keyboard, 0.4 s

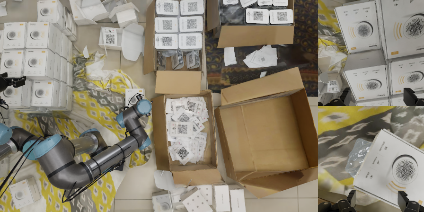R -103 1425 147, -9 99 13, -45 -16 88, 73. L -705 1089 256, 8 87 48, -98 -2 19, 88. Camera 1529, 0 100 10, 100 0 0

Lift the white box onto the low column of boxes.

R> d9 w9 k2 e9 j3
